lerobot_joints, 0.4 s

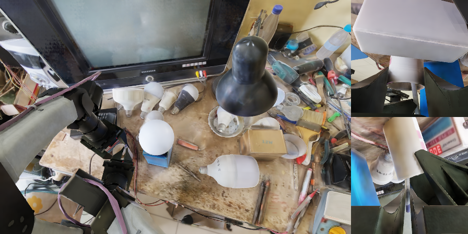R joints 72 114 78 -22 31 -113, 258 194 94, 63 28 -72, -5 95 32, 6. L joints 11 101 69 -64 9 -57, 268 223 57, -9 -17 -98, 93 -37 -2, 49. Camera 145 10 628, 44 9 -89, 20 -98 0
{"right_j1.pos": 72.1, "right_j2.pos": 114.2, "right_j3.pos": 78.3, "right_j4.pos": -21.8, "right_j5.pos": 31.2, "right_j6.pos": -113.4, "right_grip.pos": 7, "left_j1.pos": 10.8, "left_j2.pos": 101.1, "left_j3.pos": 68.5, "left_j4.pos": -64.3, "left_j5.pos": 9.0, "left_j6.pos": -57.1, "left_grip.pos": 56}

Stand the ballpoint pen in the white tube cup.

{"right_j1.pos": 72.2, "right_j2.pos": 114.2, "right_j3.pos": 77.7, "right_j4.pos": -21.5, "right_j5.pos": 32.0, "right_j6.pos": -112.8, "right_grip.pos": 26, "left_j1.pos": 10.8, "left_j2.pos": 101.1, "left_j3.pos": 68.5, "left_j4.pos": -64.3, "left_j5.pos": 9.1, "left_j6.pos": -57.1, "left_grip.pos": 47}
